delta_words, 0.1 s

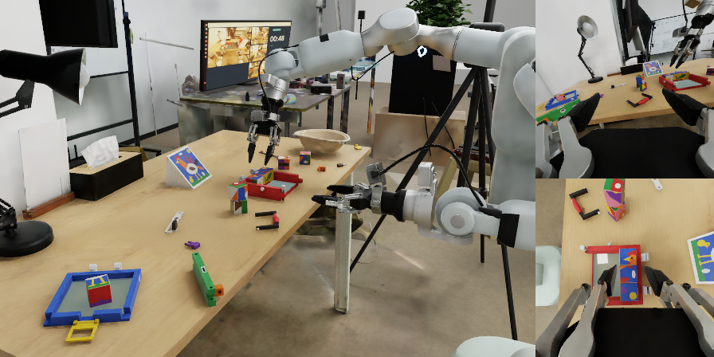R -28 397 1272, -23 87 -44, -89 -1 45, 51. L 114 369 942, -90 3 44, 44 10 89, 98. Camera 484, 0 33 94, 100 0 0

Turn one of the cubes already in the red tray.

R left 5 down 2 near 3 tipnear 1 ccw 1 close 1
